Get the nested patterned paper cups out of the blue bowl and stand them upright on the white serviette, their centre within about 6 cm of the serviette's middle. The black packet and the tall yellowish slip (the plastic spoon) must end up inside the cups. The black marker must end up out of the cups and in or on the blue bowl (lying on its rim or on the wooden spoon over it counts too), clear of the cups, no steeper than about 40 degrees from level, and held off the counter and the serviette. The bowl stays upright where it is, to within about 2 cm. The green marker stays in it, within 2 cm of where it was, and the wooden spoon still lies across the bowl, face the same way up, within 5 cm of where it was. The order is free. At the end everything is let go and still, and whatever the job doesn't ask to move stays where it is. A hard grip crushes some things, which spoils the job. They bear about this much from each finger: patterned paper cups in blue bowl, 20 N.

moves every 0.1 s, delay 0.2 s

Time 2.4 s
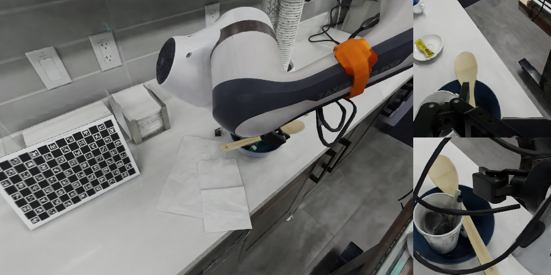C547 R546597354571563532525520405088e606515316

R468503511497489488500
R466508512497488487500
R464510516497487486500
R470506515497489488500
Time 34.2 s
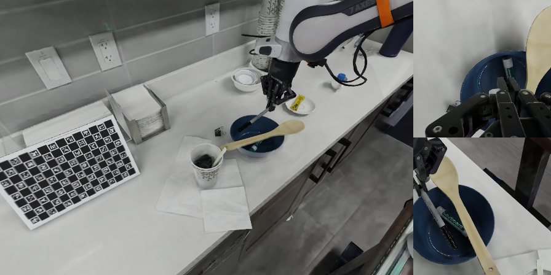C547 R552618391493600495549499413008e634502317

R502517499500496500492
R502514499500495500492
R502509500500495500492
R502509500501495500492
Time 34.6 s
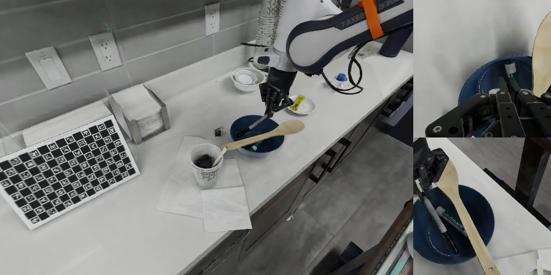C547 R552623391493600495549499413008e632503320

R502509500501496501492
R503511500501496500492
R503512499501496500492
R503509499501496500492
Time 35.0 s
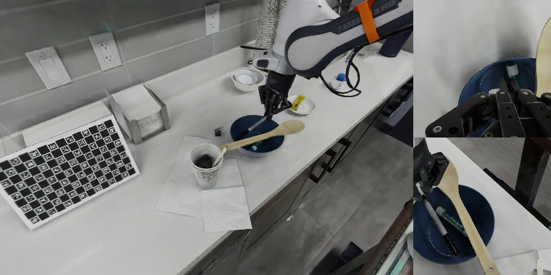C547 R552625391493600495549499413008e631504321

R503506499501495500492
R503503500501495500492
R503502500501495500492
R503501500501495500492
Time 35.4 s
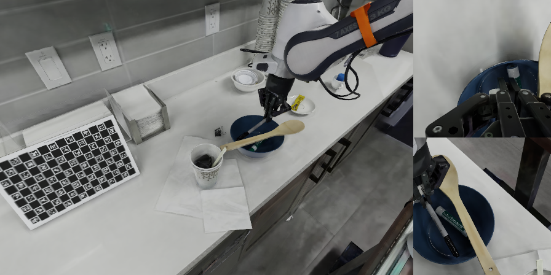C547 R552627391492600495549499413008e631504321

R503501499501496500492
R503501499500497500492
R503501499
hold
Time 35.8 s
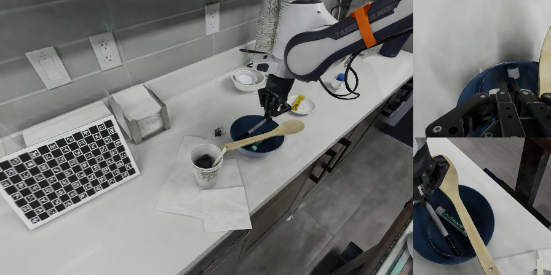C547 R552628391492600495551500414008e631504321

hold
hold
hold
hold
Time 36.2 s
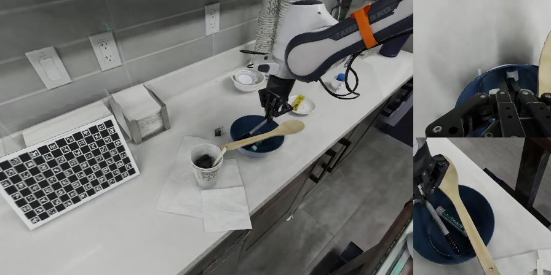C547 R552628391493600495552500415008e631504321

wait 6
R500499499500500500518
R500499499500500500518
R500500499500500500518
R500500500500500500508
hold
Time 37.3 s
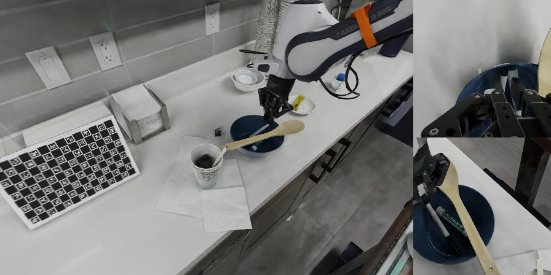C547 R552628391492600495552500415026e631504321

hold
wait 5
R500482500
R500463500
R501447500
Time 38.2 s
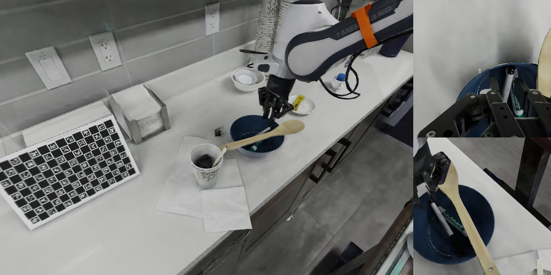C547 R552627391492600495552500415026e632503320

R502436499
R502433498
R502434498
R502455499
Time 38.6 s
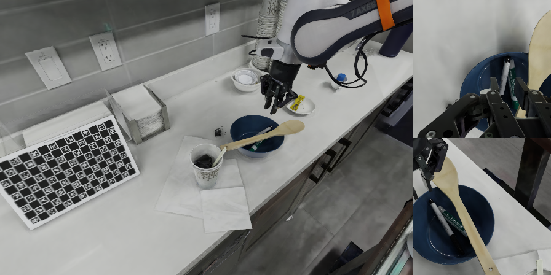C547 R552611391491600497552502415026e635501315

R501475500498500498500
R501492501497500498500
R501500501497500497500
R500501501497500498500
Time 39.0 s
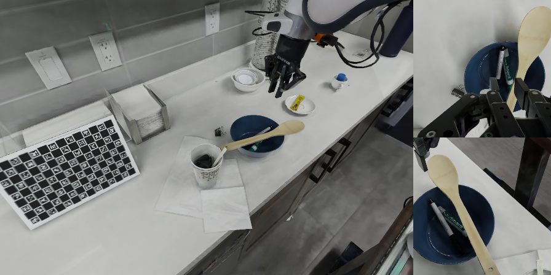C547 R552600391491600498552503415026e639499310

R500501502497500498500
R499500503
R498500504
R498500503
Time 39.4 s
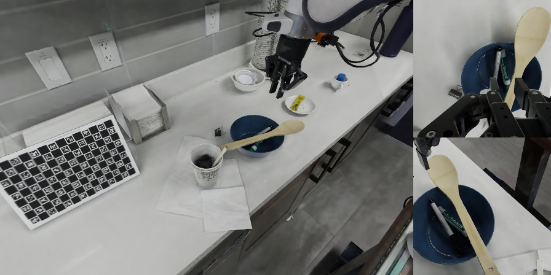C547 R553600390492600496552501415026e638499311

R499500502
hold
hold
hold
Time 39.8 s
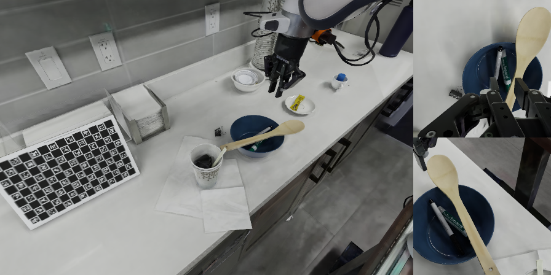C547 R552600391493600495552499415026e637500312

hold
hold
hold
hold
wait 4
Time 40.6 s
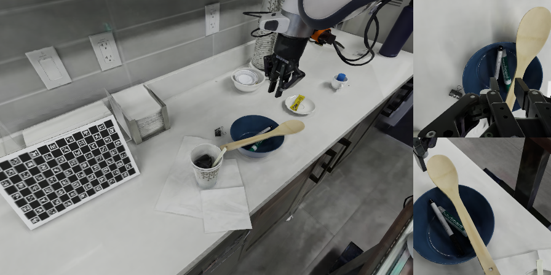C547 R552600391493600495552499415026e637500312

hold
hold
hold
hold
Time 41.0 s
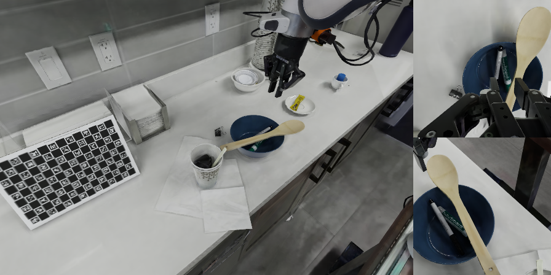C547 R552600391493600495552499415026e637500312

done
